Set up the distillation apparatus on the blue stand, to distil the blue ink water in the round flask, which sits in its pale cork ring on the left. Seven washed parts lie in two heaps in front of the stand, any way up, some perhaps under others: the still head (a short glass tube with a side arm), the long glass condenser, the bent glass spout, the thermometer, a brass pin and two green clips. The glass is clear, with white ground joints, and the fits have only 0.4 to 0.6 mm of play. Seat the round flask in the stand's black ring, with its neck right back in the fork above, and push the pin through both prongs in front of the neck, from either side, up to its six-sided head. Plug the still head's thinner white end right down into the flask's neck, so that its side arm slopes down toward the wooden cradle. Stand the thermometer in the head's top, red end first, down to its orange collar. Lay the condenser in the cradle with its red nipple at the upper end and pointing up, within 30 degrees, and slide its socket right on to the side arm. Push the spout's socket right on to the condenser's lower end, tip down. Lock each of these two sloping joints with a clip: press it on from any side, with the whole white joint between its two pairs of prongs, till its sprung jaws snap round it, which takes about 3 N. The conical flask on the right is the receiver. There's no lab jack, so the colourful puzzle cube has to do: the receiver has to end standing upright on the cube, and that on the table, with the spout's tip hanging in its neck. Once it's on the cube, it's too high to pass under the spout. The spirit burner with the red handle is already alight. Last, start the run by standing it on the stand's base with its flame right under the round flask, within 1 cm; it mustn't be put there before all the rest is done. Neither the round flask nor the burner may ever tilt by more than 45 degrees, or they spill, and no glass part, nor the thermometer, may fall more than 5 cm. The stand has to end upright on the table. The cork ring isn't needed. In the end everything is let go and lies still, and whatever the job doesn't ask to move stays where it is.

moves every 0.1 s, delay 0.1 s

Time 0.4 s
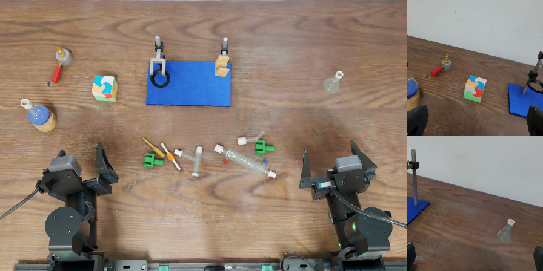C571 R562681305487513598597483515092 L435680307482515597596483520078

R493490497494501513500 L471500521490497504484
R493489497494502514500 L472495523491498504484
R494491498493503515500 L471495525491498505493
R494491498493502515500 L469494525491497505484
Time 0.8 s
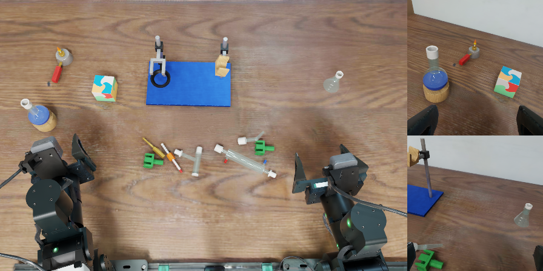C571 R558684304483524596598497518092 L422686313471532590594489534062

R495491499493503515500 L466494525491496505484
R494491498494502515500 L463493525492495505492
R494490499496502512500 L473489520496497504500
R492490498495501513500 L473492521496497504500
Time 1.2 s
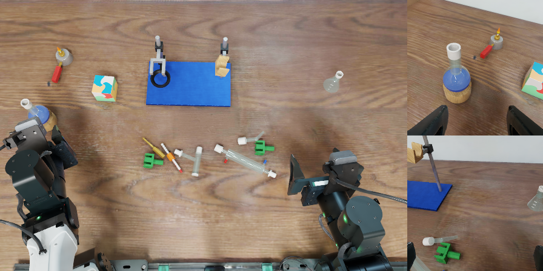C571 R556685303481531593598510517092 L411691319465545582591496541047

R489491498493499515500 L469492525496496503500
R489491498493499515500 L469495525496496503500
R486492497491499517500 L474499526497498503500
R483494496489499519500 L478503527498499502500
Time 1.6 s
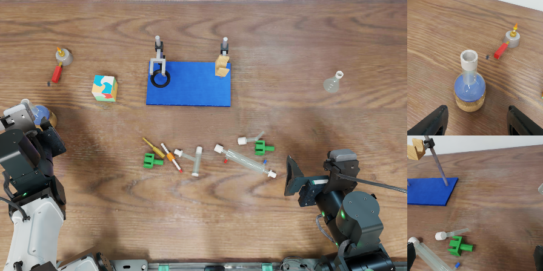C571 R554687302478538590597521515092 L405693325463551578590498544047

R484494497488500521500 L484500521
R486494498487501522500 L489494513
R486494498487501523500 L492487509503499503500
R484494498487501524500 L492486508503499504500
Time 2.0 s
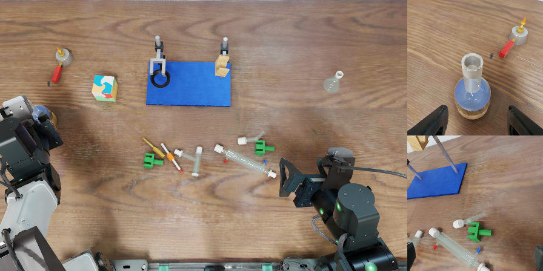C571 R550689300471547583591539510092 L402697329464555576590499544047

R483494497487500524500 L492487508503500503500
R482495497486500523500 L492488508503500503500
R481493497487499523500 L494490506502500503500
R481491498488499523500 L497495503
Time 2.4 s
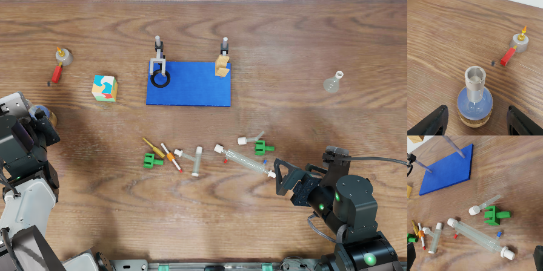C571 R546692299461554575582558501092 L400694330462552577590500544047

R485488500492499518500 L499498501
R488488501495499514500
R490488501497499512500
R491489501497500511500
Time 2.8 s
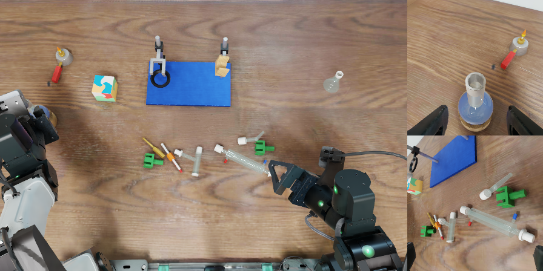C571 R542694297452556567571570492092 L400693331462551577590501544047

R491491501496500510500
R491494501496500509500
R493493501498500508500
R495491502500499506500
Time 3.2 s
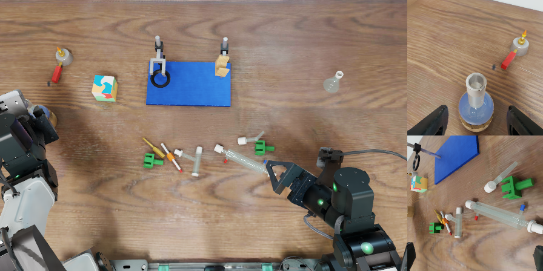C571 R541695296448556564566574488092 L400693331462551577590501544047

R496492502500499504500
R497492503501500503500
R498492503
R498491503502500502500
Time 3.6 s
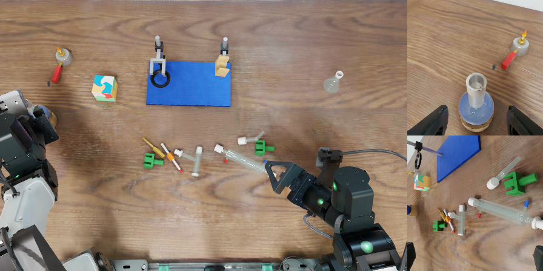C571 R540695296447556563564575487092 L400693331462551577590501544047

R498492502
R499492503
R499493503
R499494502
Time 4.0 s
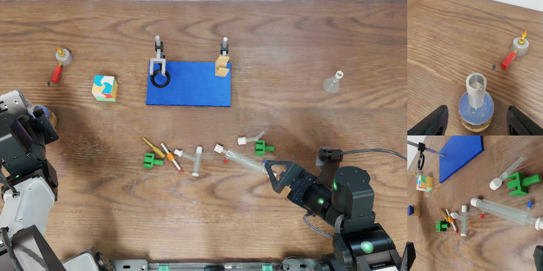C571 R540693297446555564563576488092 L400693331462551577590501544047

R500498501
hold
hold
hold
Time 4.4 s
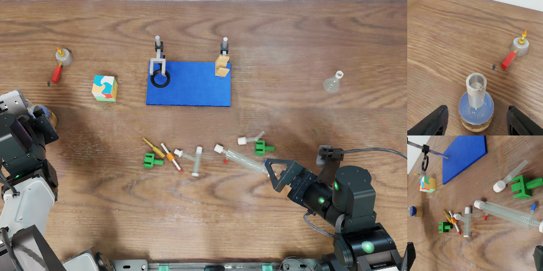C571 R540692297446554564563577488092 L400693331462551577590501544047

L499501502
L497502505
L497503506
L496502506
L496501507502499501500
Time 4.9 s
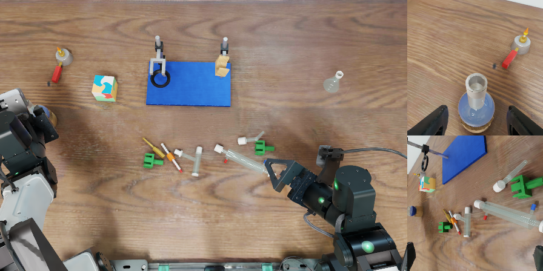C571 R540692297446554564563577488092 L399695332462553576590501544047

L496500507
L496502506
L496502506
L497501506
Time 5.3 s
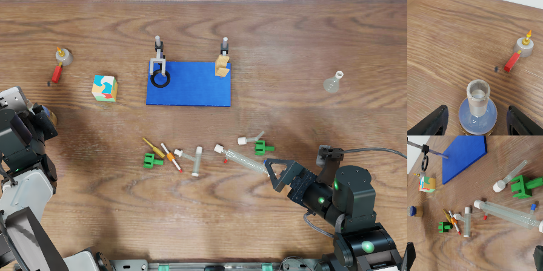C571 R540692297446554564563577488092 L398696334461552576589501545047

L497501507
L497501508
L497501507
L498502507
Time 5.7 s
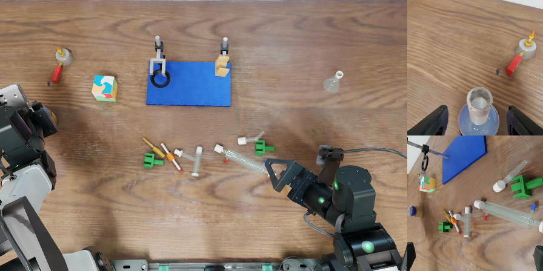C571 R540692297446554564563577488092 L397697336461552576589501545047

L498502507
L498501507
L499502507502501499500
L499502508
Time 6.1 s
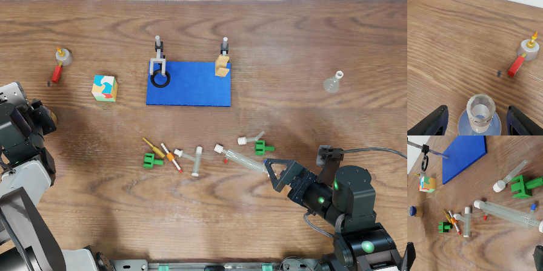C571 R540692297446554564563577488092 L396698338461552576589502545047

L499503507
L500502505
L501499503
L501498503
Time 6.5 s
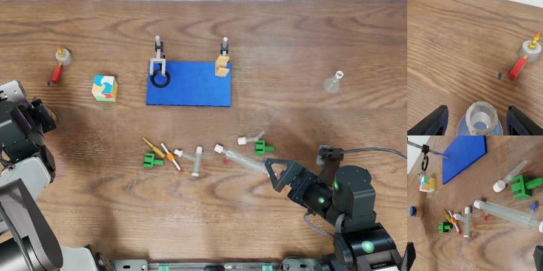C571 R540692297446554564563577488092 L395699339461552576589502545047

L501498502
L502498502
L502499501
hold
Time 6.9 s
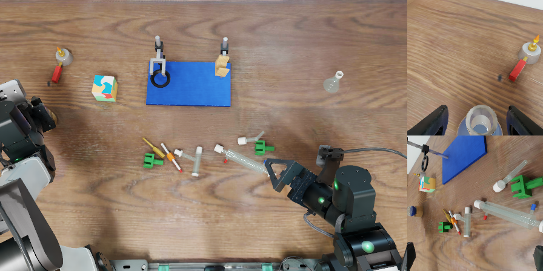C571 R540692297446554564563577488092 L395699339460551576589501545047

hold
hold
hold
hold
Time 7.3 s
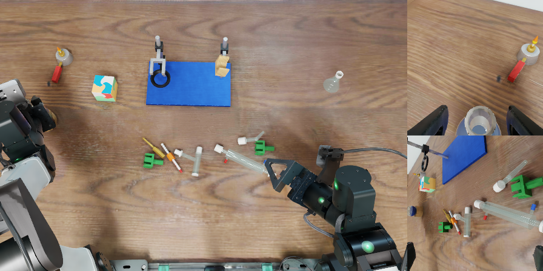C571 R540692297446554564563577488092 L395699340461551577589501545047

hold
hold
L500501500499500500460
L500501500499500500460
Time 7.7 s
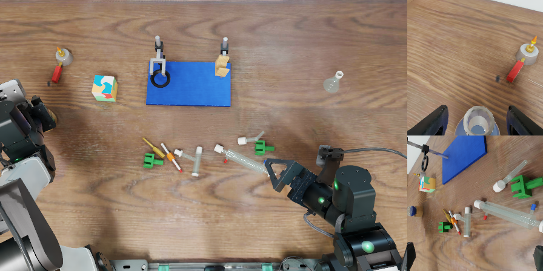C571 R540692297446554564563577488092 L395699340461551577589500545036

L500501500499500500477
L500501500499500501482
L500500500499500501481
L500501499499500500481
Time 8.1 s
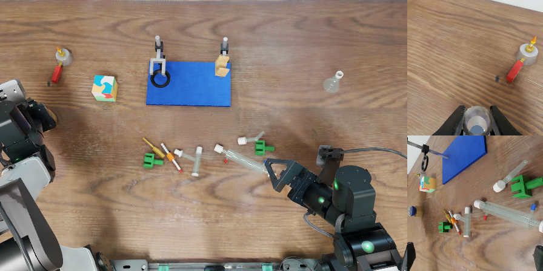C571 R540692297446554564563577488092 L395699340461551577589500545020

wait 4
L498487503504500502490
L497474506507499504490
L497471505507499504490
L497467505507500504490
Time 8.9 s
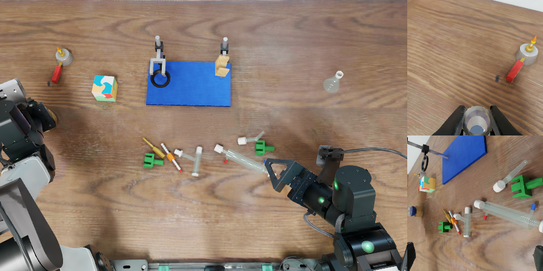C571 R540692297446554564563577488092 L395698340462551577589500545020

L498460505507500504490
L497455506508500504490
L501450507508500505490
L506449506508501505490
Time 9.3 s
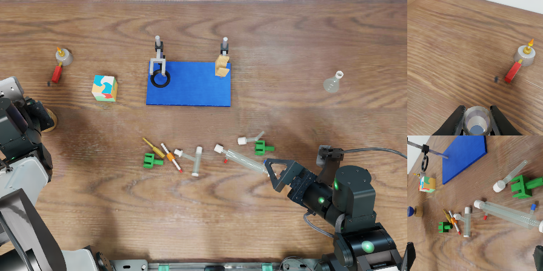C571 R540692297446554564563577488092 L396693339462552577590500545020

L520460504506504505490
L530470501505506504490
L526479500504505503490
L529485499503506502490
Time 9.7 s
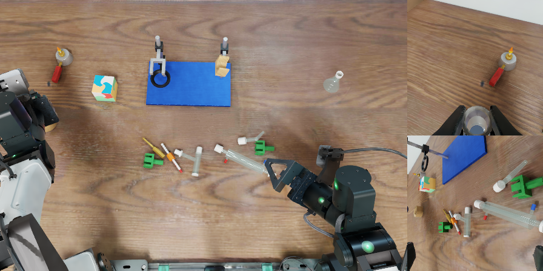C571 R540692297446554564563577488092 L403687340466550579592501539020

L534490497502507501490
L535492497502507501490
L536490498503508501490
L537490498503507501490
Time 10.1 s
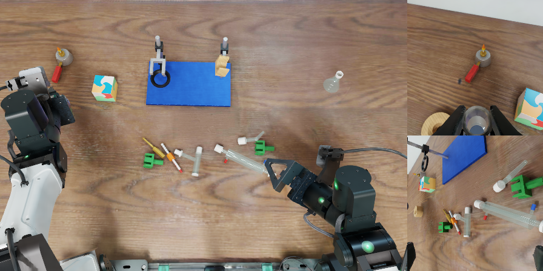C571 R540692297446554564563577488092 L414685341473550582595501530020

L534491498503507501490
L535491498504507500490
L536491497503507500490
L534492497503506500490
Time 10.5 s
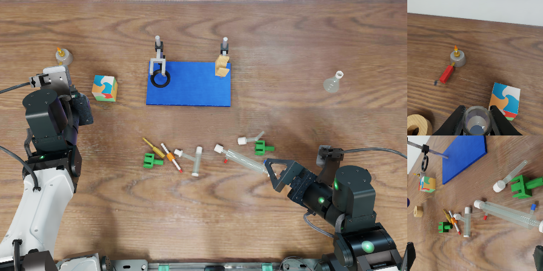C571 R540692297446554564563577488092 L427684341482550585598502519020

L533485500505506500490
L532480502506505500490
L533476504506505499490
L535479505505506499490
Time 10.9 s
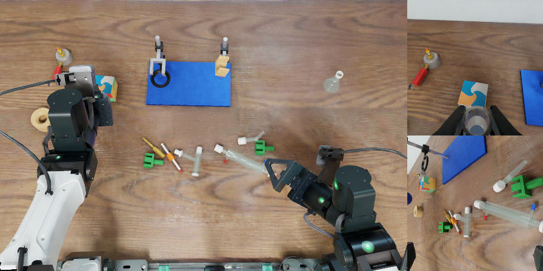C571 R540692297446554564563577488092 L442683341493551586600502507020

L536480507505506499490
L533480508506506499490
L534481508505506499490
L537483508504506498490
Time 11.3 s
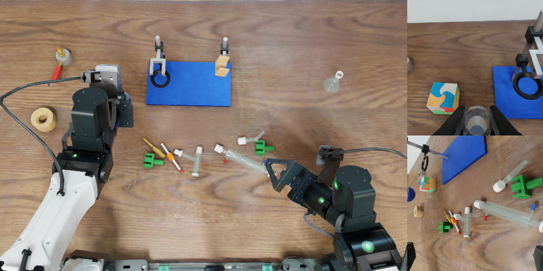C571 R540692297446554564563577488092 L453682341501551586600502498020

L535482508505506498490
L534482509505506498490
L530482511505505498490
L526482512505503498490
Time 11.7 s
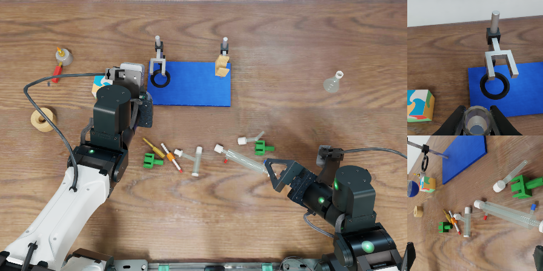C571 R540692297446554564563577488092 L465681342509551585599502488020

L519481515506502498490
L514480517506501498490
L511480518507500498490
L508484515505500498490
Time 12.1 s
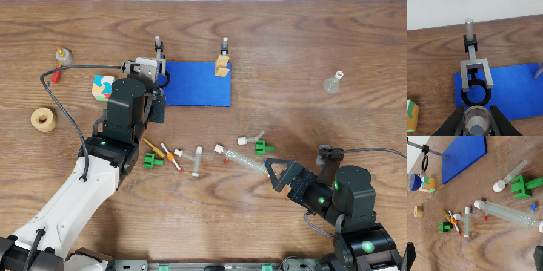C571 R540692297446554564563577488092 L471681345513551585599502483020

L504489512503500498490
L501492510
L501494508502500498490
L500494508501500499490
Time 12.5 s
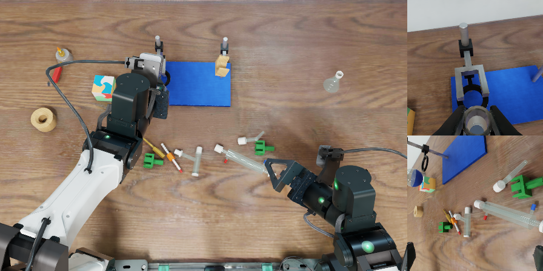C571 R540692297446554564563577488092 L473682347514552584598502483020

L501494508501500499490
L501491508
L501489508503500498490
L501487507503500498490
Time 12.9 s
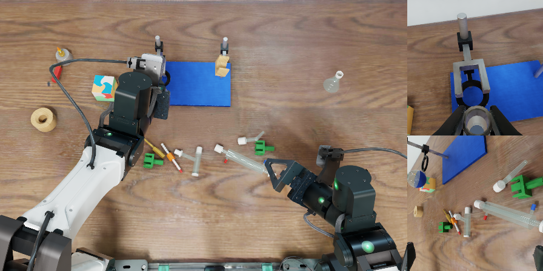C571 R540692297446554564563577488092 L473684347513555583598503483020

L501486507504500498490
L501486507504500497490
L501486507504500497490
L500488506504500498490
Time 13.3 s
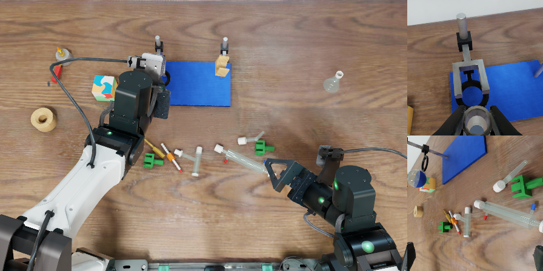C571 R540692297446554564563577488092 L473684348514554583598502482020

L500491504503500498490
L500495502
L500497501
L500497501
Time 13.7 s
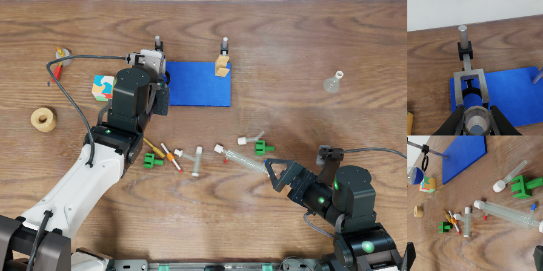C571 R540692297446554564563577488092 L473682349514552584598501482020

L500498500
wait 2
L500498503
L500497506502500500490
L500498508
L500502508
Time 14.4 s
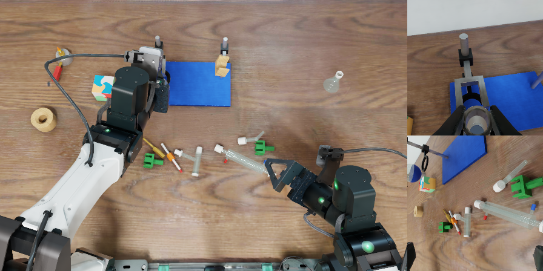C571 R540692297446554564563577488092 L473679351515549586598500483020

L500506507500500501490
L500505507
L500504508
L500502509
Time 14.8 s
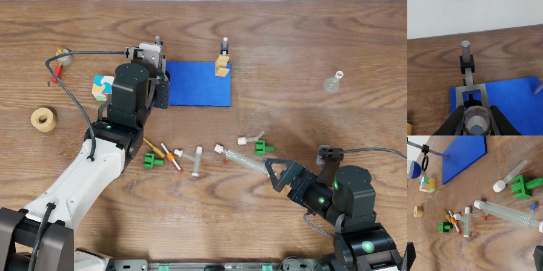C571 R540692297446554564563577488092 L473680352515549586599500483020

L500502508
L501501508
L501500509
L501500508
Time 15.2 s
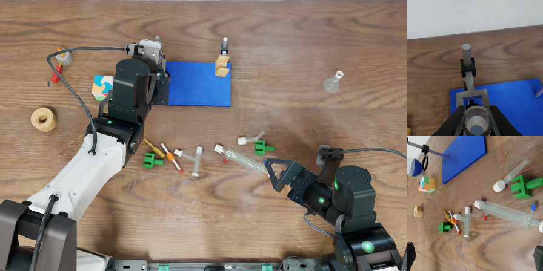C571 R540692297446554564563577488092 L473680355515550586599500483020

L501500509
L501501509
L501501508
L501503507
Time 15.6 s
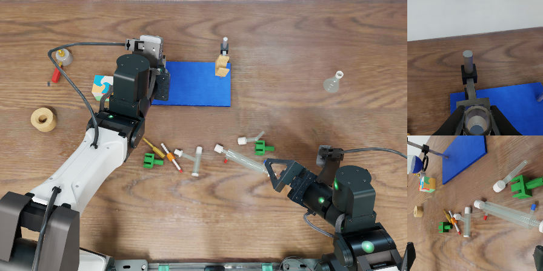C571 R540692297446554564563577488092 L473680357514549586599500484020

L501505507
L501506507
L501506504
L500506501
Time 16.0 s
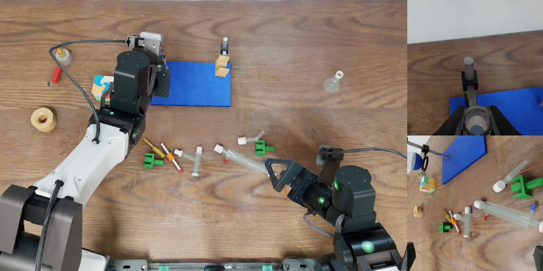C571 R540692297446554564563577488092 L473681359514549586599499484020

L500505500
L500505500
L500505500
L500505500
L500504500
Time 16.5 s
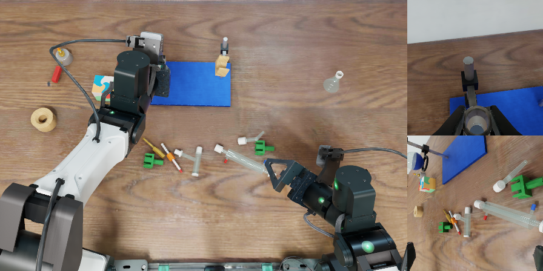C571 R540692297446554564563577488092 L473681359515549586599500483020

L500502500
hold
hold
hold
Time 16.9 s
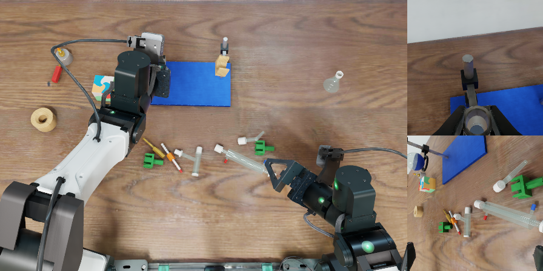C571 R540692297446554564563577488092 L473682359515549586598501483020

L500502501
L500503501
L500504501
L500504501
L500505500
L500507500
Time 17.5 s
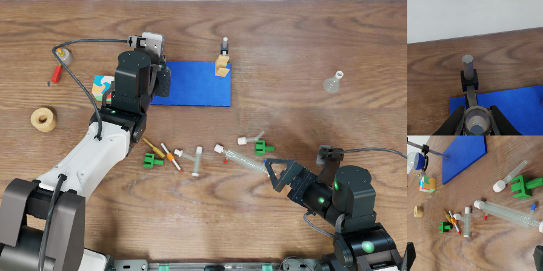C571 R540692297446554564563577488092 L473683360515549586598501483020

L499507499
L499506499
L500500500
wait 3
L500502499
L499505497
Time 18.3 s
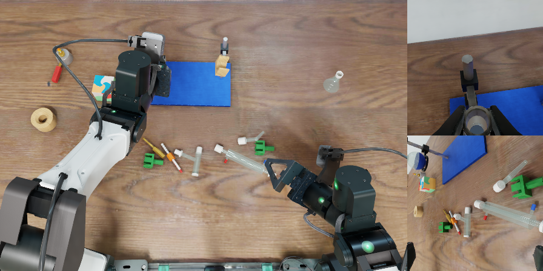C571 R540692297446554564563577488092 L473683360515549586598501483020

L499508496499500500490
L499510495498500501490
L499511494
L499512494
L499513493
L500514492
L500515492
L501515491
L501512493
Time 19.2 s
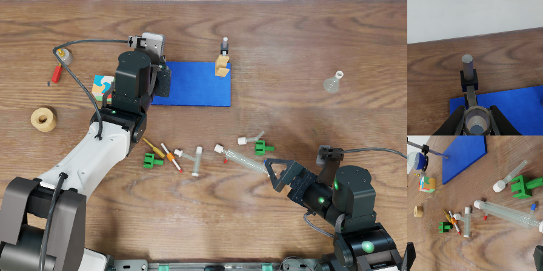C571 R540692297446554564563577488092 L473683360515549586598501483020

L500509495499500500490
L500507496
L500506497
L501506497
L502505497
L502506496
L502506497
L501506497
L501505497
L501505497
L501506497
L500506497
L500506497
L500505497
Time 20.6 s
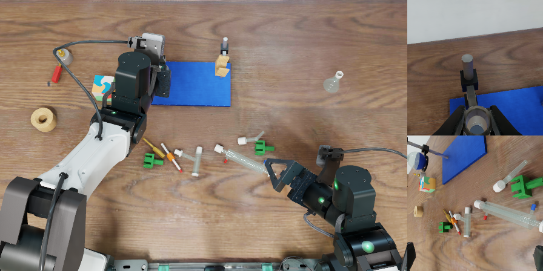C571 R540692297446554564563577488092 L473683360515548586598501483020

L500505497
L500503498
L500502498
hold
